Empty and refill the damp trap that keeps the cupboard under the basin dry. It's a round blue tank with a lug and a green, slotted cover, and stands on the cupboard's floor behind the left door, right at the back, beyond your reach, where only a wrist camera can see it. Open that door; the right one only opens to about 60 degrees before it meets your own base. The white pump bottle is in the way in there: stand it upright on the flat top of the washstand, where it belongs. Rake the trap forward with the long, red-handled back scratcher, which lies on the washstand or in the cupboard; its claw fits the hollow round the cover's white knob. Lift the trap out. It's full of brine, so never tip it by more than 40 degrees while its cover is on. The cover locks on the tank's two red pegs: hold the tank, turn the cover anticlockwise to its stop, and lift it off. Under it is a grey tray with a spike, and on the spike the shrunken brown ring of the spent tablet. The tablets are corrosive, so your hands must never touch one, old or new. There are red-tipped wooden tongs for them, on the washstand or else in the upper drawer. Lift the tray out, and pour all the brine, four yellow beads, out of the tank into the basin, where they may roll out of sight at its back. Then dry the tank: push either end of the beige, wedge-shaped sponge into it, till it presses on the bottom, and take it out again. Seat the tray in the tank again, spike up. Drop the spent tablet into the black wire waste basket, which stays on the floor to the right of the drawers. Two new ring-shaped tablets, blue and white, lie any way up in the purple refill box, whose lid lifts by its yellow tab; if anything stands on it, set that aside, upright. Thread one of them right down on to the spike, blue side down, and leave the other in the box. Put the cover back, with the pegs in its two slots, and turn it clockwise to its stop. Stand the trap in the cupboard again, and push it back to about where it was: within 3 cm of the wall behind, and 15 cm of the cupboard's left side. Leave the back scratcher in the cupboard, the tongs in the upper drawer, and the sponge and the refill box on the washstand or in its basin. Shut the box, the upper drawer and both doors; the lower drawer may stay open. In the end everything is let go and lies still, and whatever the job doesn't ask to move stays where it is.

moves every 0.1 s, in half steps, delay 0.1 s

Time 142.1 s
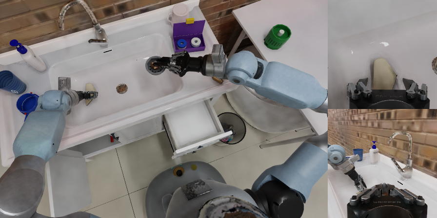C573 R492650346408529525525497597012e645636295 L405724345499587549600502497079e420614232

L501510509500500500460e517494522
L496506500499500502460
L496502500500498500460
L498500499500500500460
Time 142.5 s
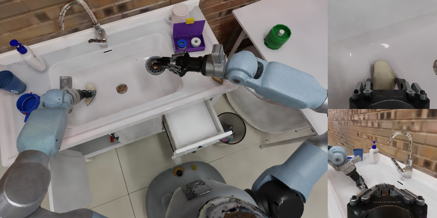C573 R492650346408529525525497597012e645636295 L405725346499587550600502497045e422614235

L501502498500500500461
L502506496498500499466
L502506496498500499466
L502506496498500499466
